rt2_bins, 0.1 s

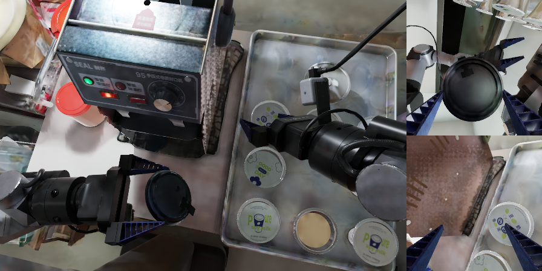R 376 -241 169, 48 60 -64, 40 -80 -45, 102. L 183 -78 228, 21 -97 8, 94 18 -28, 96. Camera 186 -174 710, 24 9 -97, 18 -98 -5

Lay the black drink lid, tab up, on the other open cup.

0 95 148 140 139 140 144 1 128 128 128 128 128 128 36
